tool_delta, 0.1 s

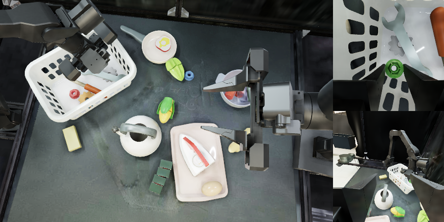R 77 369 107, -97 22 9, 6 -12 99, 60. L -198 656 348, 23 96 16, -71 28 -64, 29. Camera 712, 2 96 27, 100 -2 0

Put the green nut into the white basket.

R500500500500500500499 L496500511514499510484
